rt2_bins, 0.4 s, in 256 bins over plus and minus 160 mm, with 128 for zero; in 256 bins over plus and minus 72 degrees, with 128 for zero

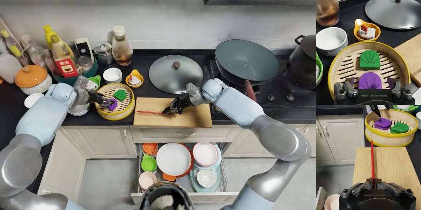R 543 -11 55, 3 73 -68, 100 -5 0, 6. L 608 276 90, 52 -37 -77, -58 -81 0, 75. Camera 2 18 891, 58 0 -82, 0 -100 0

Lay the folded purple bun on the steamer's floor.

0 128 128 128 128 128 128 255 127 128 134 128 128 128 67
